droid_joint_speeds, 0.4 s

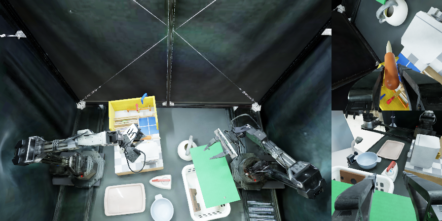R joints -59 -32 54 79 82 -112, 35 -193 272, -47 85 -24, 87 49 2, 40. L joints 9 -25 21 11 53 56, 95 120 313, 24 -63 -74, -53 55 -64, 20. Camera -218 11 1244, 44 0 -90, 2 -100 0

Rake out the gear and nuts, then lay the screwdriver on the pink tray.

[0.01, 0.00, 0.00, 0.00, -0.01, 0.00, 0.34, 0.64, 0.07, -0.19, -0.52, 0.51, 1.05, 1.00]
